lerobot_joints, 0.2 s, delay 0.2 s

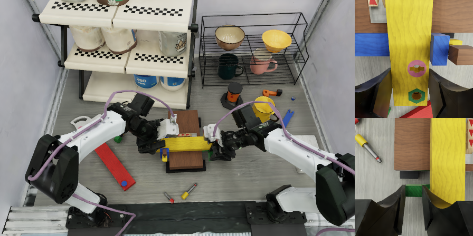R joints 26 72 40 -30 -44 -54, 188 -97 94, -1 78 -62, 100 3 2, 24. L joints -32 86 58 -43 24 53, 234 109 86, 2 -50 -86, -100 -3 -1, 50. Camera -193 21 953, 53 0 -85, -2 -100 -1
{"right_j1.pos": 26.1, "right_j2.pos": 72.0, "right_j3.pos": 39.7, "right_j4.pos": -29.9, "right_j5.pos": -44.1, "right_j6.pos": -54.3, "right_grip.pos": 23, "left_j1.pos": -31.8, "left_j2.pos": 86.2, "left_j3.pos": 58.0, "left_j4.pos": -43.4, "left_j5.pos": 24.3, "left_j6.pos": 53.4, "left_grip.pos": 48}

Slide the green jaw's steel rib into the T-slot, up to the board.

{"right_j1.pos": 26.5, "right_j2.pos": 72.1, "right_j3.pos": 39.7, "right_j4.pos": -29.4, "right_j5.pos": -44.1, "right_j6.pos": -54.0, "right_grip.pos": 38, "left_j1.pos": -32.0, "left_j2.pos": 86.3, "left_j3.pos": 58.0, "left_j4.pos": -43.5, "left_j5.pos": 24.1, "left_j6.pos": 53.6, "left_grip.pos": 62}
